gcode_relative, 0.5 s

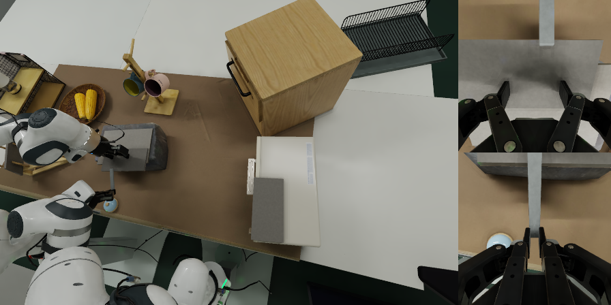R 270 33 129, 38 6 -92, 18 -98 1, 14. L 422 50 137, 0 -1 -100, -18 98 -1, 71. Camera 255 -583 921, 30 20 -93, 20 -97 -15

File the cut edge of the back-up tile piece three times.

T1 G91 G1 X-0.7 Y45.9 Z-20.5 A1.0 B-6.4 C0.0 S0.0
T2 G91 G1 X-0.4 Y0.0 Z0.0 A0.0 B0.0 C0.0 S70.4
